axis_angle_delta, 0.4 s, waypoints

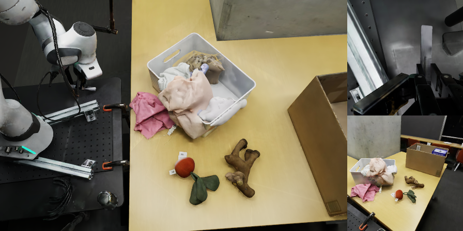R 169 231 78, -31 -2 -95, 18 98 -8, 16. Camera 530 -433 1041, 3 45 -89, 100 -7 0

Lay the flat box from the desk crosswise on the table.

position: 6.8 -12.7 1.7; rotation: -0.04 0.02 -1.00 22.5; gripper: 0.0
